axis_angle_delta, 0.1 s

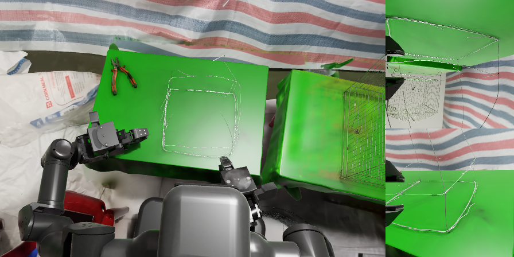R 296 -84 132, 83 26 -49, -50 -2 -86, 29. L 407 202 108, 36 -92 -19, 7 -17 98, 29. Camera 59 12 1246, 31 1 -95, 2 -100 -1

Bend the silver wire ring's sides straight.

done
